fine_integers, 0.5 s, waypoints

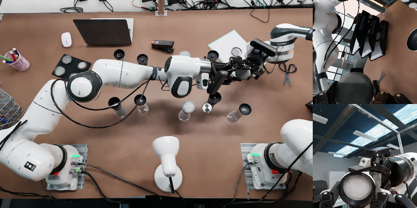R 345 -348 294, -65 64 41, 67 73 -9, 65. L 345 -355 293, -2 -98 -22, -34 21 -91, 65. Camera -44 18 1044, 32 2 -95, -1 -100 -2
34461,-34825,29381,-5019,-10601,-6035,6465,34496,-35454,29272,3782,-22493,17972,6483

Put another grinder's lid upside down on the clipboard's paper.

34456,-34722,29410,-4997,-10713,-6012,2389,34476,-35450,29077,3828,-22463,17934,8858
